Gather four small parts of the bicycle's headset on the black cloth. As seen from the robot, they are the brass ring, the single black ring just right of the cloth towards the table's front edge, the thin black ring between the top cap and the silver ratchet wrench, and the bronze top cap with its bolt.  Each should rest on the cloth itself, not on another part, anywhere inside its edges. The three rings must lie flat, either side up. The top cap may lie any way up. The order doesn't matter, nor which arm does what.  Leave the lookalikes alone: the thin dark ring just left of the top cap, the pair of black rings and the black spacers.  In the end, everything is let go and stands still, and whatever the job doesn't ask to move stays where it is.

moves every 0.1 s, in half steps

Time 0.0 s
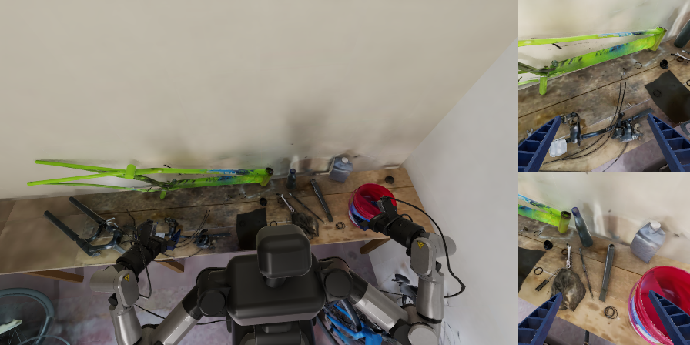C559 R604740353463560571588500547102e620730249 L402744336526557578595498469102e400744235

R482512501498496498500
R466526504496492496500
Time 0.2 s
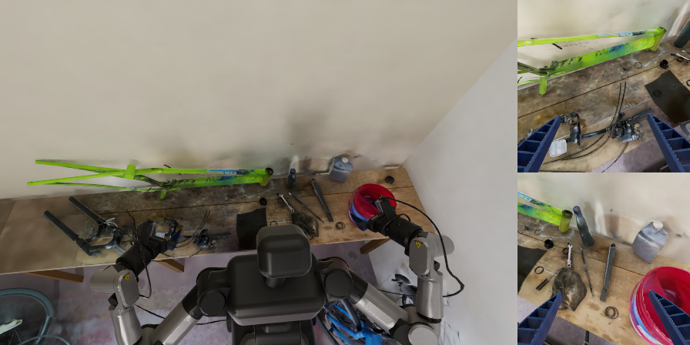C559 R602741353462560571588499547102e620730249 L402744336526557578595498469102e400744235

R436548507491484489491
R413562508489478487491e507466512
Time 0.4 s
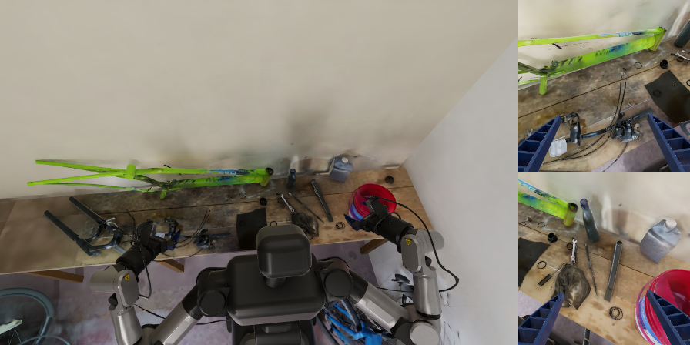C559 R594747354460564566584497554096e621728250 L402744336526557578595498469102e400744235

R402574507487474485489e513458523
R400580505483474485493
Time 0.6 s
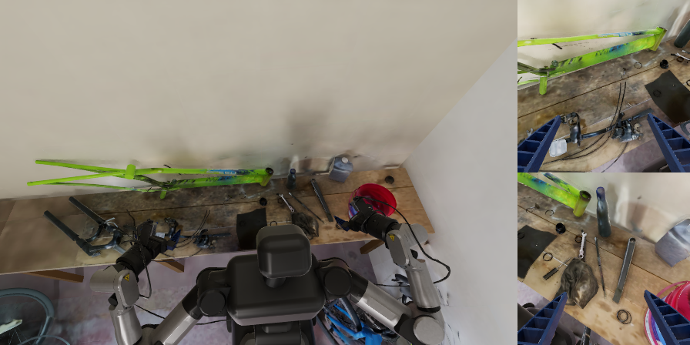C559 R584754356459569559579496561089e623724253 L402744336526557578595498469102e400744235

R394578505485472485489
R396578505485472485492
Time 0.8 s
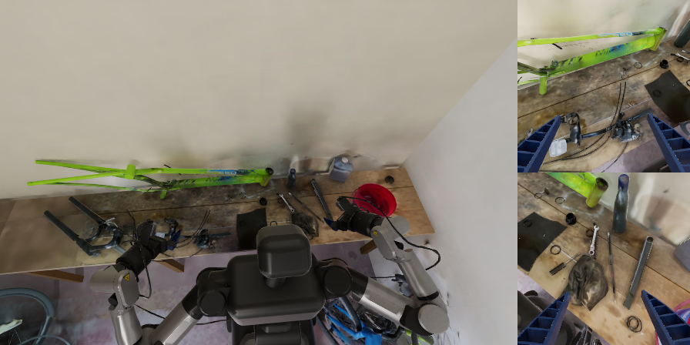C559 R574762357457574552573495568082e626719261 L402744336526557578595498469102e400744235

R396578503485472485489
R396578503485472485493
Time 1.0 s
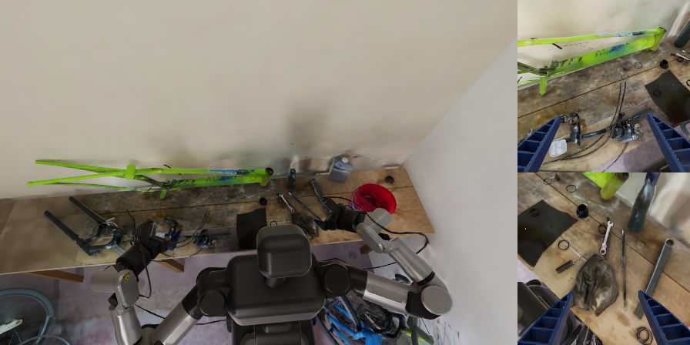C559 R566768358457578546568494573077e628714269 L402744336526557578595498469102e400744235

R394580501485472485490
R394580501485470485493
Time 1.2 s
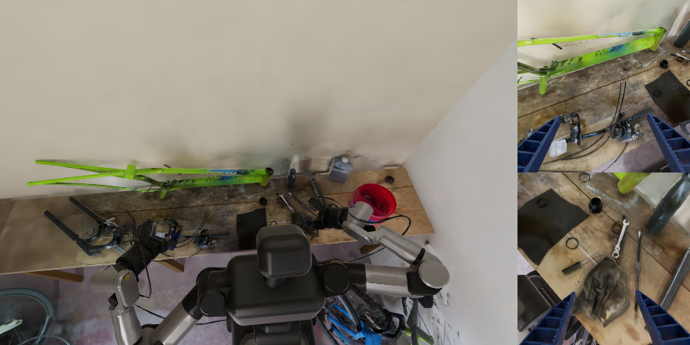C559 R555776359458582539561494579071e629708285 L402744336526557578595498469102e400744235

R396578499485470485489
R398578501485472485492
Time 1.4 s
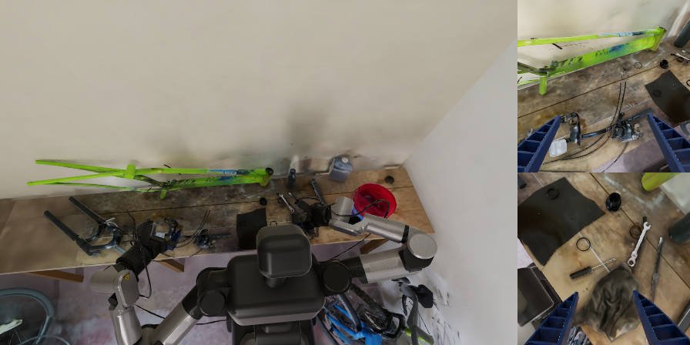C559 R542786360459587528550496586062e623704308 L402744336526557578595498469102e400744235

R398578503485472483489
R400580505485472483493
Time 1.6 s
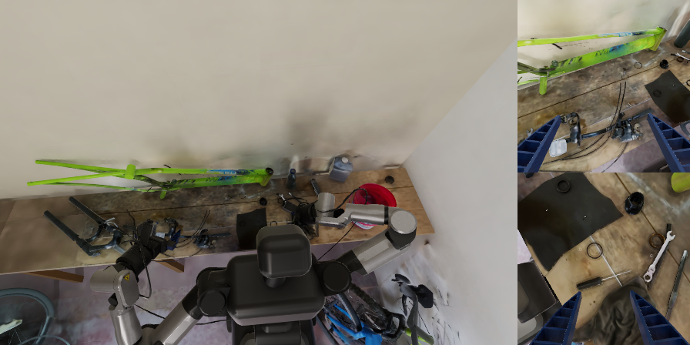C559 R534792360461590521544497590057e617703322 L402744336526557578595498469102e400744235

R417586508489480489494
R433590509494490494500
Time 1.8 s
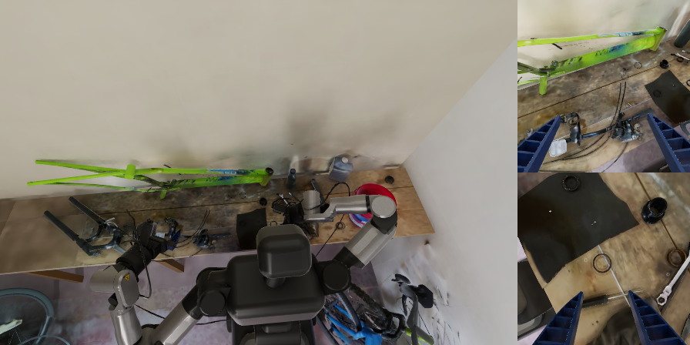C559 R524800362464592515536499593053e606705336 L402744336526557578595498469102e400744235

R460574504496496496500
R476554501
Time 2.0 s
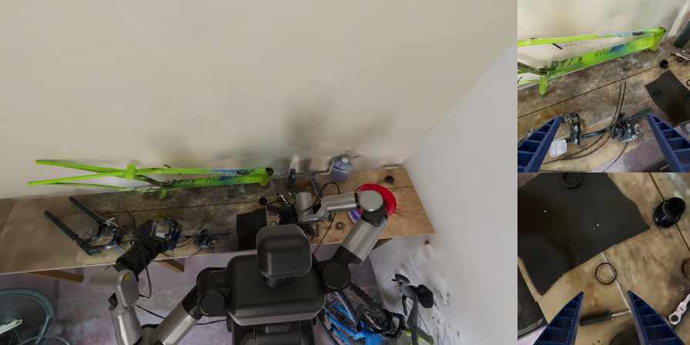C559 R519808362465593514534499594051e600709342 L402744336526557578595498469102e400744235

R492528502
R498510498
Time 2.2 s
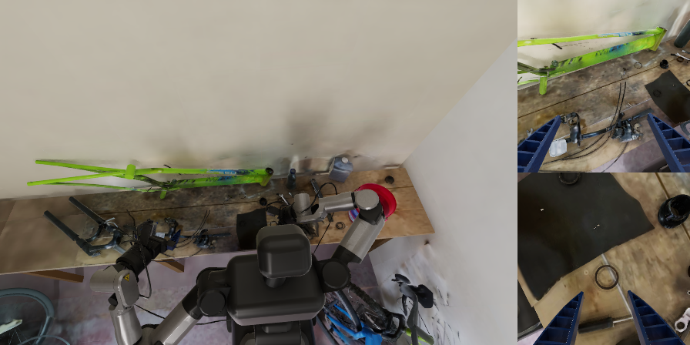C559 R518811362465593513534500594051e598711344 L402744336526557578595498469102e400744235

hold
hold
R496520504
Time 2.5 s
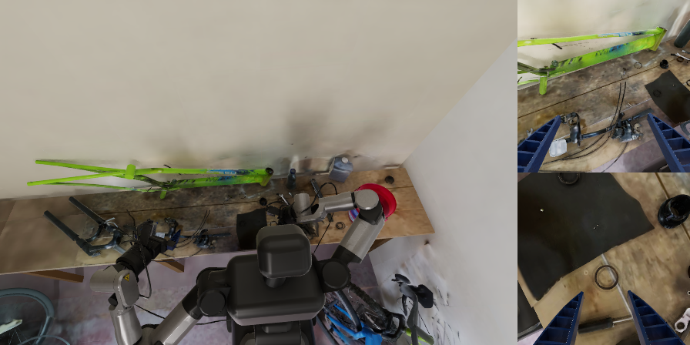C559 R518812363465593513534499594051e598712344 L402744336526557578595498469102e400744235

R490536507
R488548505
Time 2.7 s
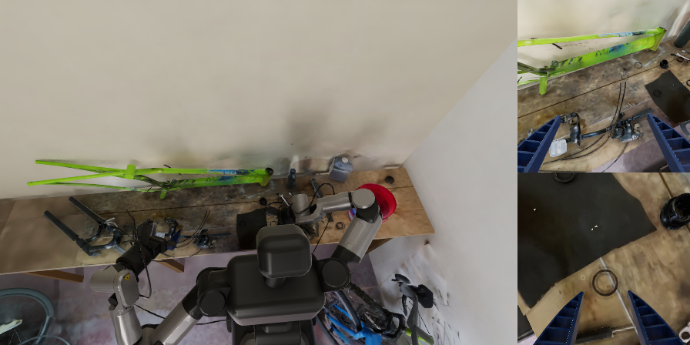C559 R517816364465593514534499594051e596714346 L402744336526557578595498469102e400744235

R484552507
R490538501
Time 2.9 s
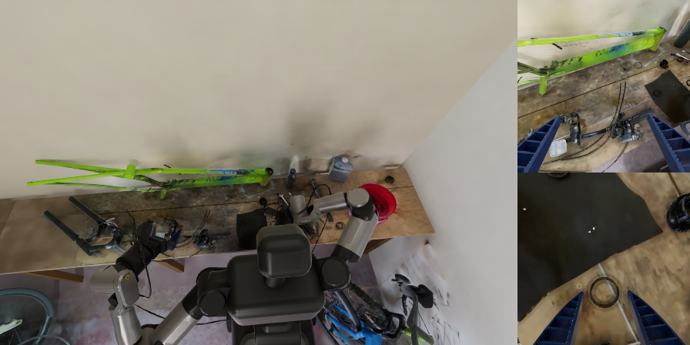C559 R515821365465593513534499594051e593717348 L402744336526557578595498469102e400744235

R494522500
R496510502498500500474
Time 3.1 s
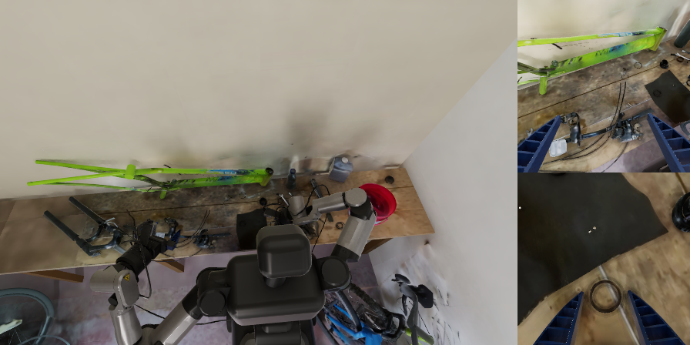C559 R515822365465593513534500594051e593718349 L402744336526557578595498469102e400744235

R500504500498500500474
R504496498500500500487
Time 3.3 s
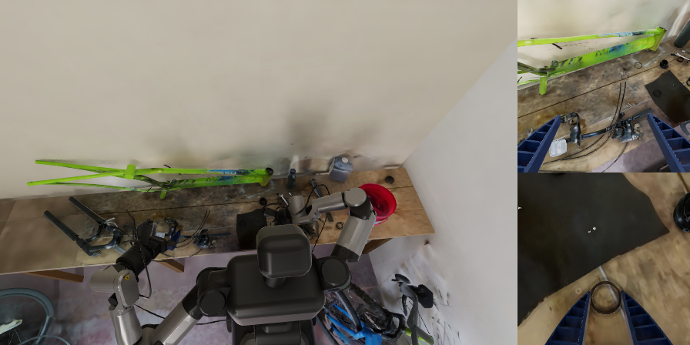C559 R514823365465593512534500594035e593718349 L402744336526557578595498469102e400744235

R506488498500500500491
R512468497500500500491
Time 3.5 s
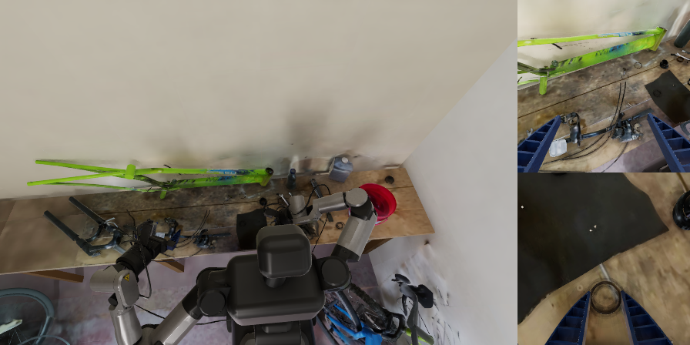C559 R515821364465593512534501594035e594717348 L402744336526557578595498469102e400744235

R518452495502500500491
R510468499
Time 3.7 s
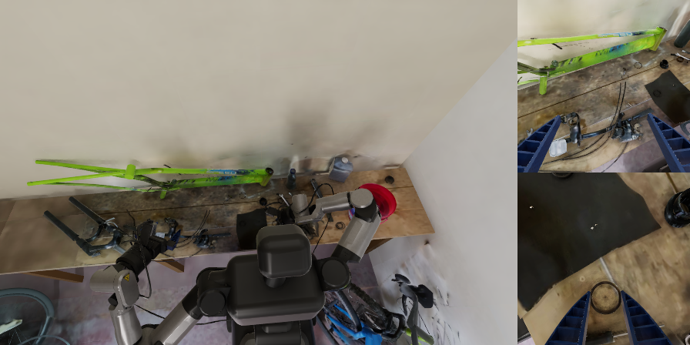C559 R517817363465593513535500594035e596715346 L402744336526557578595498469102e400744235

R502490502
hold
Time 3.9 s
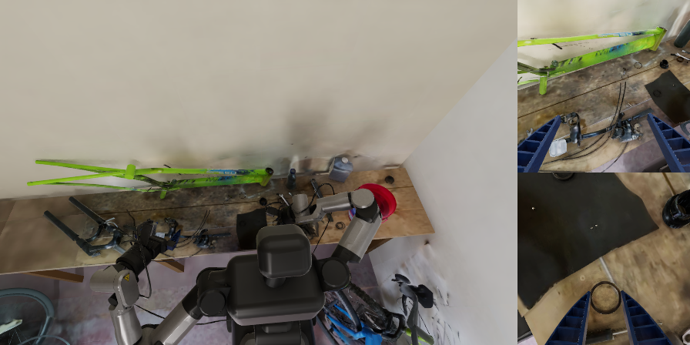C559 R517816363465593513534500594035e596714346 L402744336526557578595498469102e400744235

hold
R482496495500494500490
R463494488500488500490
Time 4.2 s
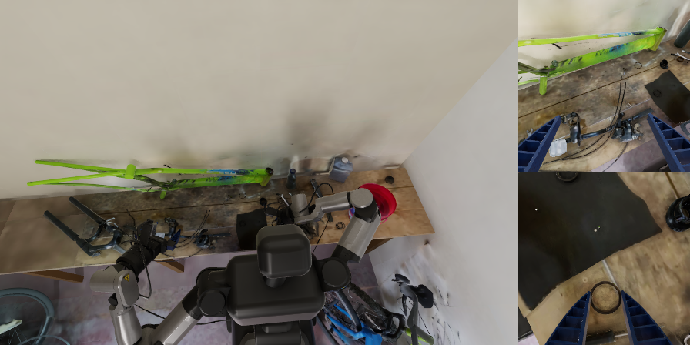C559 R515816363464593512532500595035e594714347 L402744336526557578595498469102e400744235

R431492478500478500490
R409490469500472500490
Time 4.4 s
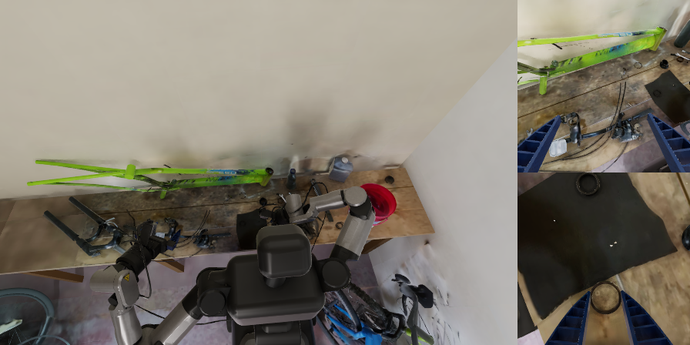C559 R507815360464593508524501597035e588715350 L402744336526557578595498469102e400744235

R417510474502478500490
R435532481502486500490
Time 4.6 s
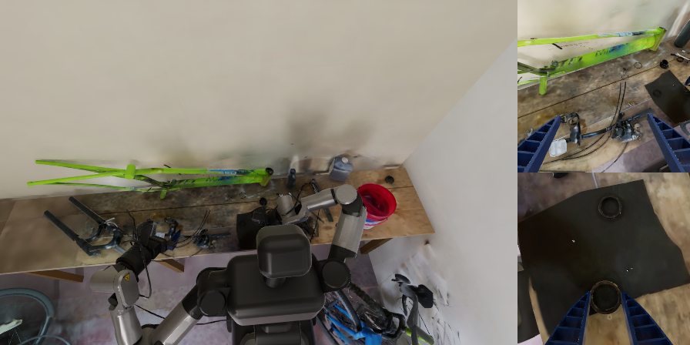C559 R499817358463593507517500599035e581716353 L402744336526557578595498469102e400744235

R469538486500492500490
R490534493
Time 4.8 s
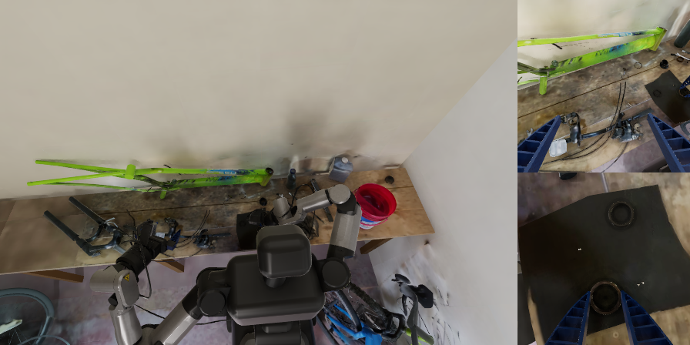C559 R496819357463593506514499599035e578719354 L402744336526557578595498469102e400744235

R502520498498502500515
R500508498498502500515e506518500
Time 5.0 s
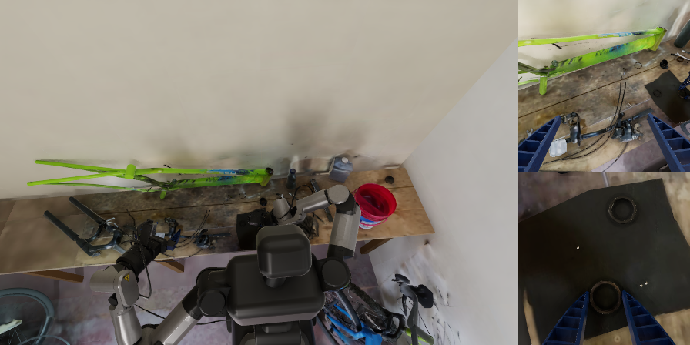C559 R496822356463593505514500599043e578721354 L402744336526557578595498469102e400744235

R500502500500500500510e506514500
hold
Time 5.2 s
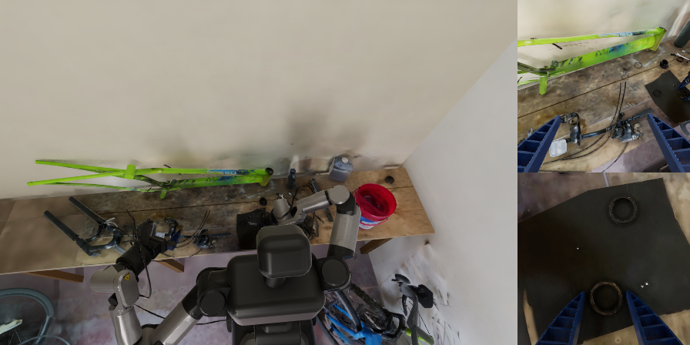C559 R496822356463593505515500599049e578722354 L402744336526557578595498469102e400744235

hold
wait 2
R502478500
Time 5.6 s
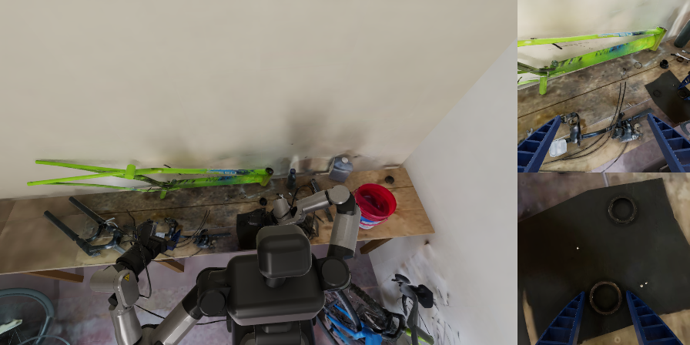C559 R496822356463593506514500599049e578722354 L402744336526557578595498469102e400744235

R502458502
R520450537502486494500
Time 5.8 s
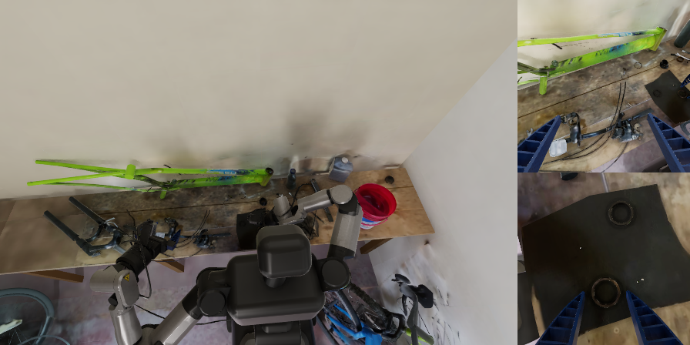C559 R497817357464593504511501599049e580718353 L402744336526557578595498469102e400744235

R545454568503474488500
R559468603507468484500
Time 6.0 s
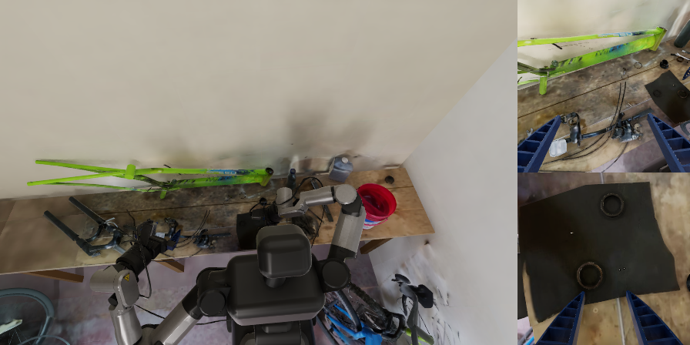C559 R501814362467594501502500600049e581716353 L402744336526557578595498469102e400744235

R565482607507462482500
R569488608505462482500
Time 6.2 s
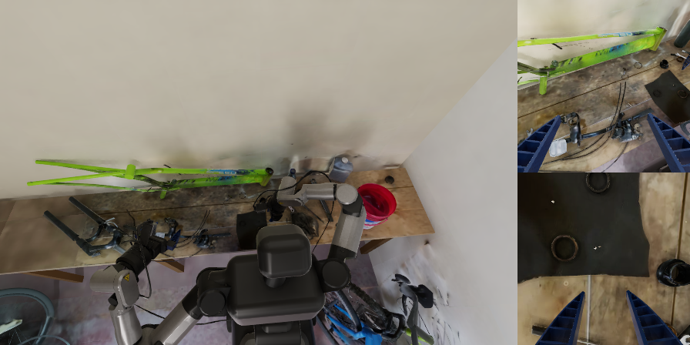C559 R510812375476597498481497598049e581716353 L402744336526557578595498469102e400744235

R567490606503462482500
R563492599503464482500
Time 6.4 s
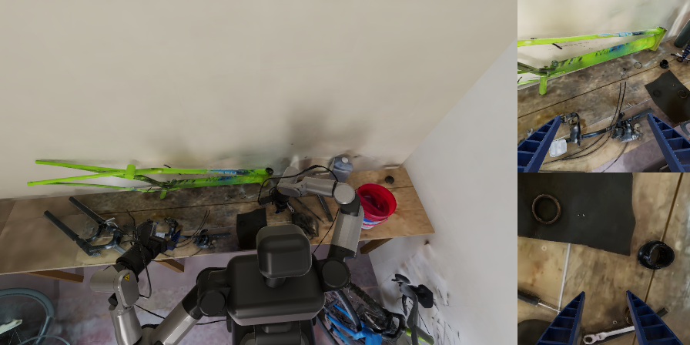C559 R518811386483598496466498594049e579718354 L402744336526557578595498469102e400744235

R559492595503468482500
R542494570503476488500
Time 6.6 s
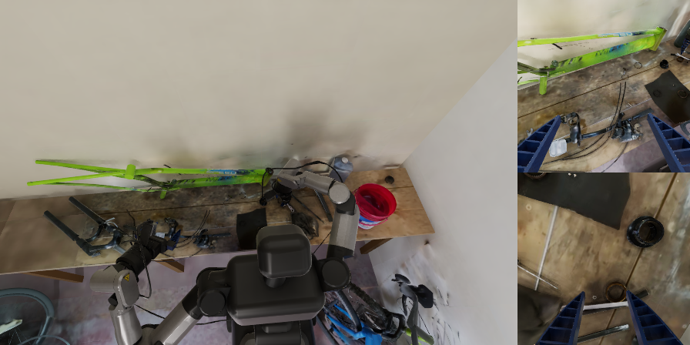C559 R524810395490599495454499589049e575719355 L402744336526557578595498469102e400744235

R526494547502486492500
R513498521500494496500
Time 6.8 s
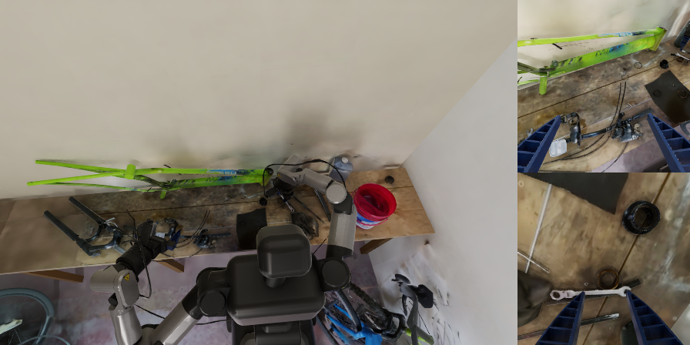C559 R526809399492600495450500587049e573720355 L402744336526557578595498469102e400744235

R502500506
hold
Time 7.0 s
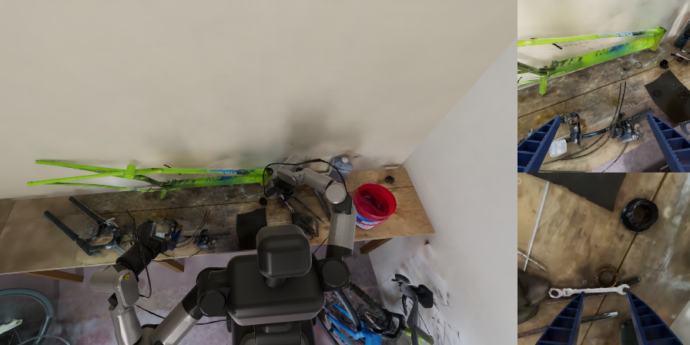C559 R526809399493600496450500587049e573720355 L402744336526557578595498469102e400744235

hold
R498520500
R498540500
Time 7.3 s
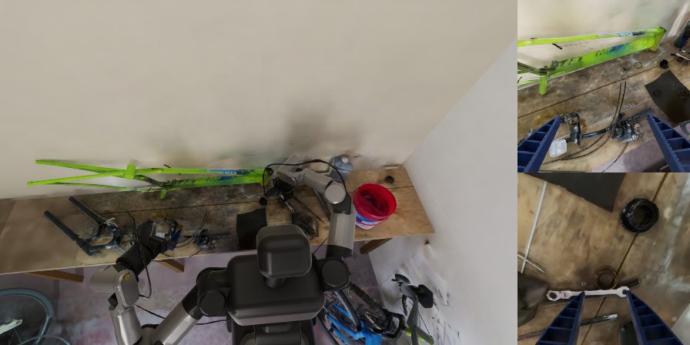C559 R526812399492600496450500587049e572722355 L402744336526557578595498469102e400744235

R500554498
R500560498
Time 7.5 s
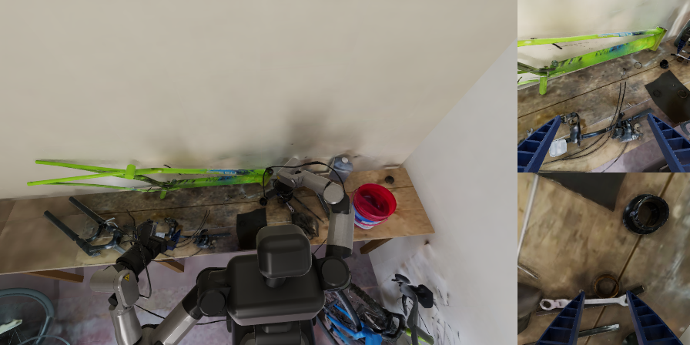C559 R526816399492600496450500587049e572724356 L402744336526557578595498469102e400744235

R500544498
R500526498
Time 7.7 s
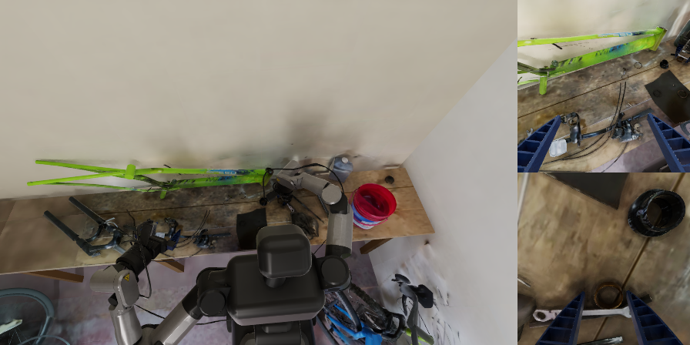C559 R526821399492600495450500587049e571727356 L402744336526557578595498469102e400744235

R500510502500500500473
R500506500500500500473
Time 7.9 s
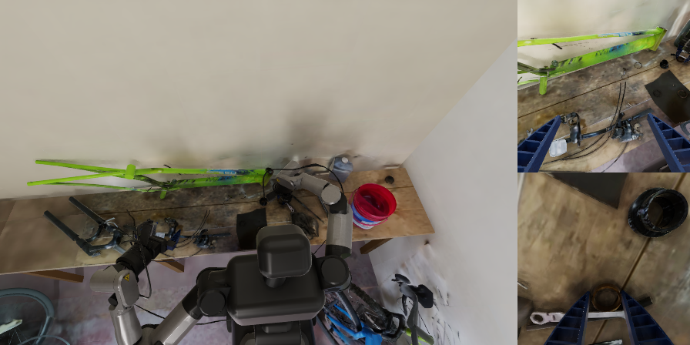C559 R526822399492600495450500587034e571727356 L402744336526557578595498469102e400744235

R496500498500500500486
R490498495500500500490
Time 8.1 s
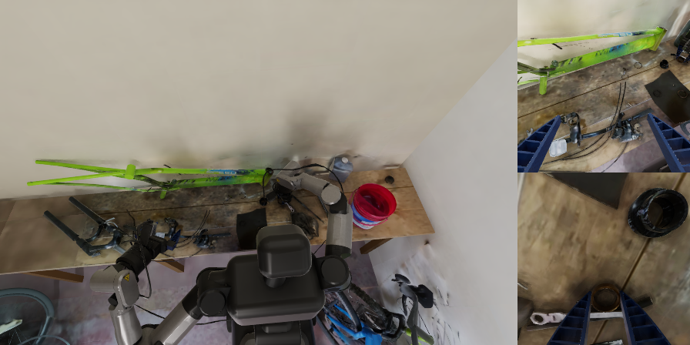C559 R526822399492600495450500587032e571727356 L402744336526557578595498469102e400744235

R486488493500500500490
R486478491502498500490
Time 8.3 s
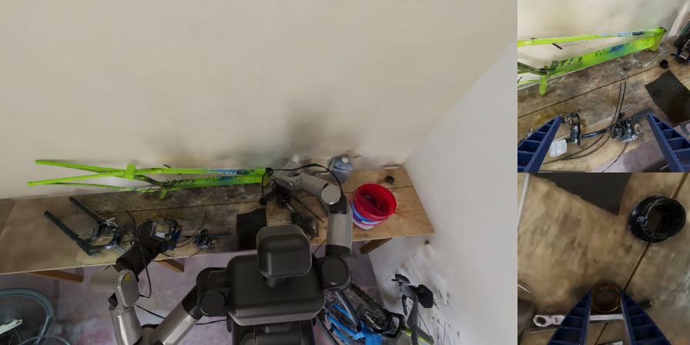C559 R524821397493600495450501587032e571726356 L402744336526557578595498469102e400744235

R486464493
R488454495
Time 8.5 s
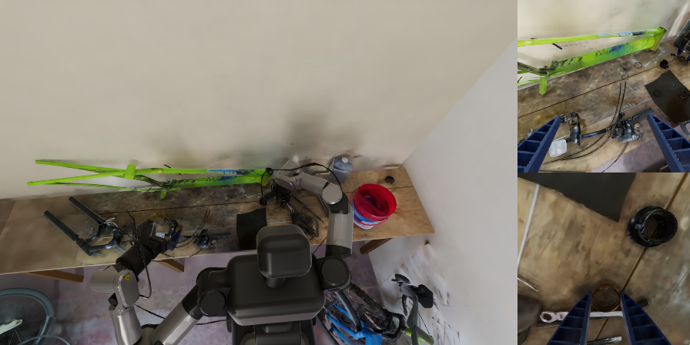C559 R523817397493600495450500586032e571724356 L402744336526557578595498469102e400744235

R492468500
R496488502
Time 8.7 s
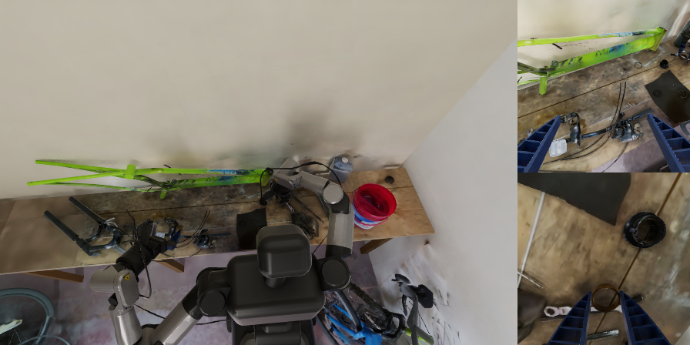C559 R523814397492600496450500586032e571723356 L402744336526557578595498469102e400744235

hold
hold
R483496487498516504490
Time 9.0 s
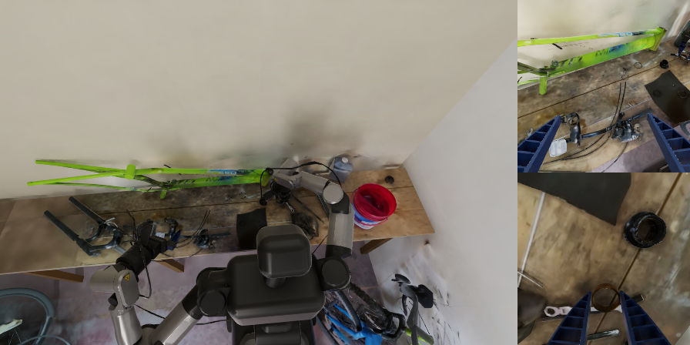C559 R522814396492600496452500588032e571722356 L402744336526557578595498469102e400744235

R465492476498530508490
R438488459499548516490
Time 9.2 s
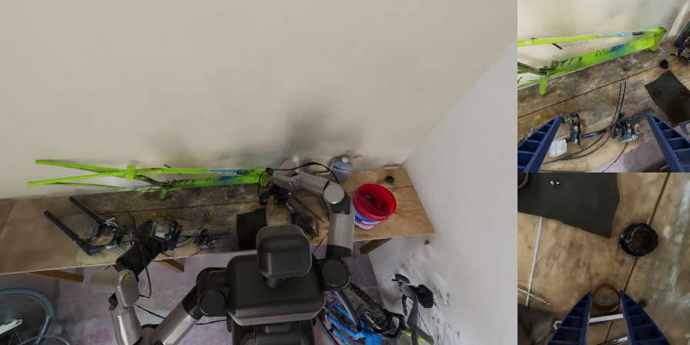C559 R517814393487599496467499594032e572721355 L402744336526557578595498469102e400744235

R419484444499564520490
R413486435499566520490
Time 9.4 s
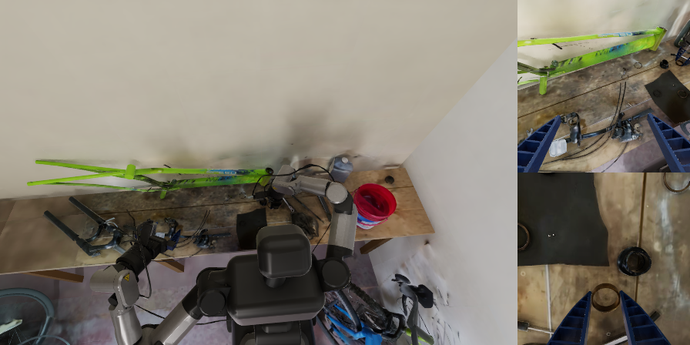C559 R508812387479598501493498600032e574719355 L402744336526557578595498469102e400744235

R411490435499566520490
R431520446499550516490
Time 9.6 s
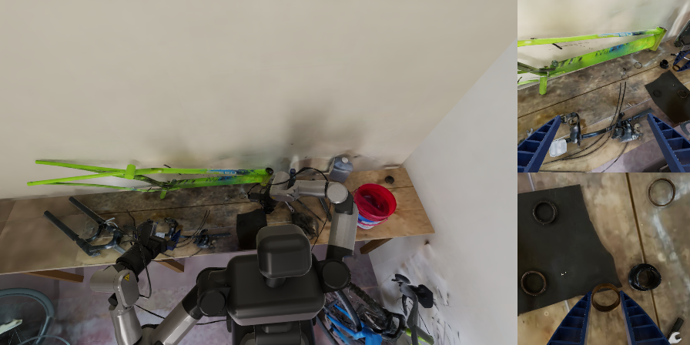C559 R501811383474597505513498599032e574717355 L402744336526557578595498469102e400744235

R450548457499536512490
R479552473498516504490
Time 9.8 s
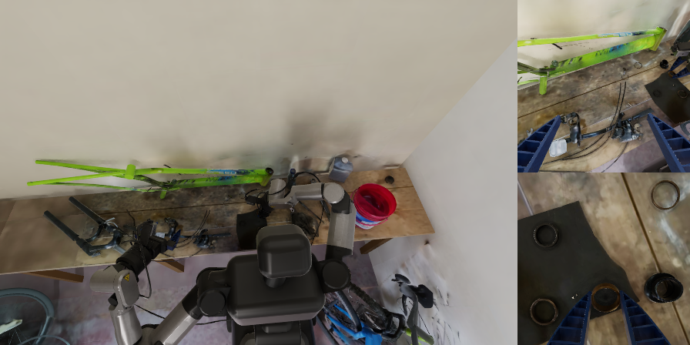C559 R495817378470595509528499596032e571718355 L402744336526557578595498469102e400744235

R497540488
R500520500500500500514
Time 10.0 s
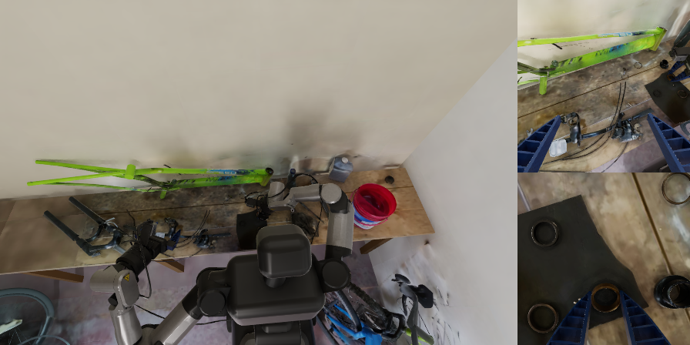C559 R495820377471595509528500596032e570719355 L402744336526557578595498469102e400744235

R500508500500500500514
R500502500500500500509e506512500
